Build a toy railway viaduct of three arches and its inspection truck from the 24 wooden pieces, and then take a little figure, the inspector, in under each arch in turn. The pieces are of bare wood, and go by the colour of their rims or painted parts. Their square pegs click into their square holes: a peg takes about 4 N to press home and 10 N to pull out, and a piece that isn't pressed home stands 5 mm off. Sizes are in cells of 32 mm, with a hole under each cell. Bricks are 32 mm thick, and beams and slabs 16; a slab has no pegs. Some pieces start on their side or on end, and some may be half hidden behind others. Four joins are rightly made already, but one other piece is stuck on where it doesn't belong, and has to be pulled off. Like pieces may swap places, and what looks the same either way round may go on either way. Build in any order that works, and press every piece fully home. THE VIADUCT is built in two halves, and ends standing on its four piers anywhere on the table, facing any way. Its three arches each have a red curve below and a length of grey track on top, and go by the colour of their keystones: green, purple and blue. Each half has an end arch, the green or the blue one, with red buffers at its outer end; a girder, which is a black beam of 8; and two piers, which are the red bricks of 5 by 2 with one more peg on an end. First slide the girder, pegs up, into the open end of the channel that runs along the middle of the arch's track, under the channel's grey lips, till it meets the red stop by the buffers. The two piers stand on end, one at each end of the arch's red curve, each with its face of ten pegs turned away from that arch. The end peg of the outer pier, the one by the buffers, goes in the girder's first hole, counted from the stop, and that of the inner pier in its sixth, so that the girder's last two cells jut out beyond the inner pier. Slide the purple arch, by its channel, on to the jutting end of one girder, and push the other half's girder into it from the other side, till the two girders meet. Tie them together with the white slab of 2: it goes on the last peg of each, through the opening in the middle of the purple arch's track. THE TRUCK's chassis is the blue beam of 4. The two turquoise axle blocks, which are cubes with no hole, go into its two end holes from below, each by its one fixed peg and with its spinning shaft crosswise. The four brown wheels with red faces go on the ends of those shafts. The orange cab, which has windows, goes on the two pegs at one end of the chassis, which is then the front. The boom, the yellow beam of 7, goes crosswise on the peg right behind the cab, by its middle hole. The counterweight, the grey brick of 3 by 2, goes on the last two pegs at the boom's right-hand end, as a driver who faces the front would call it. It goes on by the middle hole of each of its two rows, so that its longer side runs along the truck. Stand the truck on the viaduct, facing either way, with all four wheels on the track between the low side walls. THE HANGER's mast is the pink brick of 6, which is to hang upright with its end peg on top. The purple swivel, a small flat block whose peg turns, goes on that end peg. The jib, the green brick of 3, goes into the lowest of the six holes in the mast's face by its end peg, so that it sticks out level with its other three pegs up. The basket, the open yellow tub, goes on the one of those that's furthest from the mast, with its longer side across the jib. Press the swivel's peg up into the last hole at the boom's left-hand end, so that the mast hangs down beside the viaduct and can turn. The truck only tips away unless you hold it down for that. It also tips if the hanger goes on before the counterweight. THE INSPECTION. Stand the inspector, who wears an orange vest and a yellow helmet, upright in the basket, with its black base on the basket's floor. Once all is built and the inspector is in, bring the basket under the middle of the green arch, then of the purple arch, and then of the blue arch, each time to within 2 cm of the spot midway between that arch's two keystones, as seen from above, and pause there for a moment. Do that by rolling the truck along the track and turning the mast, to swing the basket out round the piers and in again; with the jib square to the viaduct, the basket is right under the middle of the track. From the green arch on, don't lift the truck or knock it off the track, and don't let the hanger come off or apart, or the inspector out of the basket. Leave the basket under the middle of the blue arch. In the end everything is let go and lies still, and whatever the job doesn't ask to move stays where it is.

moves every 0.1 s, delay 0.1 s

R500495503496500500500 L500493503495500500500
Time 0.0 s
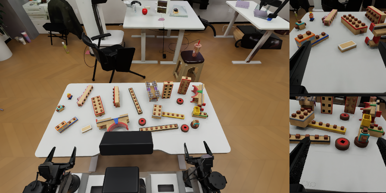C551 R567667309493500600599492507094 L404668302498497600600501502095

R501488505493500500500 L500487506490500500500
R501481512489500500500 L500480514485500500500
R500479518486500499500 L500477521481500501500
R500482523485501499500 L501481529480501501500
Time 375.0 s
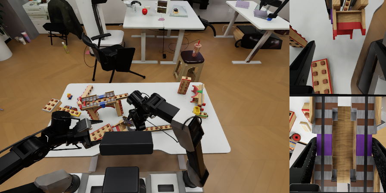C551 R483663327453588494545518413072 L456644315578548541539514409084

R487493497497502504490
R489493498498501504490
R490494498499502503490
R491494498499502503490
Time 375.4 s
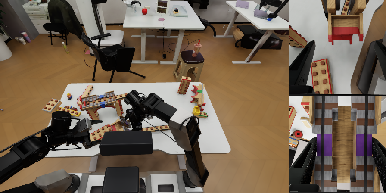C551 R479662326450586492540515410072 L457645315578548540539514409084

R490493498499501503490
R490493498499501503490
R493495498
R496496498
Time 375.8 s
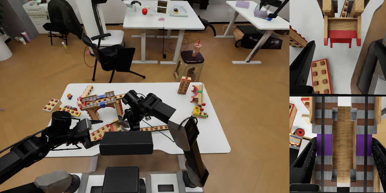C551 R476661326448585491539514409072 L457645315578548540539514409084

R497496500
R498496500
R498496499
R498497499
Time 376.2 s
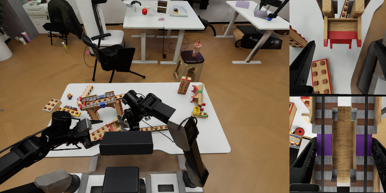C551 R476661326448585491539514409072 L457645315578548540539514409084

R498497499
R500498500
hold
hold
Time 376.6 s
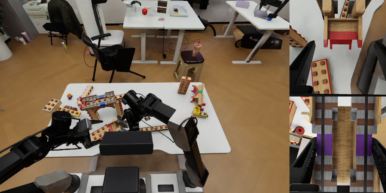C551 R475660325447584491539514409072 L457645315578548540539514409084

hold
hold
L504504503
L509507505
L513512507
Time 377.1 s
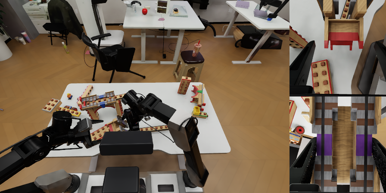C551 R475660325447584491539515409072 L458645316578548541539514409084

L515512507500501499500
L512510505
L509508504
L508505504
